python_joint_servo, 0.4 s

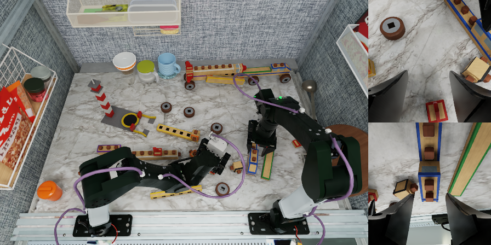R joints 8 93 65 -61 0 21, 248 -257 74, 3 1 -100, -24 -97 -2, 49. L joints -69 109 50 35 -27 -11, 244 -113 63, 73 -59 -35, -63 -78 0, 61. Camera -117 3 859, 54 1 -84, -1 -100 -2
right.servo_j([0.136, 1.620, 1.140, -1.063, -0.006, 0.373])
right.gripper.move(0.049)
left.servo_j([-1.203, 1.900, 0.866, 0.614, -0.477, -0.197])
left.gripper.move(0.061)

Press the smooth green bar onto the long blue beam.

right.servo_j([-0.037, 1.584, 1.113, -1.099, -0.008, 0.280])
right.gripper.move(0.050)
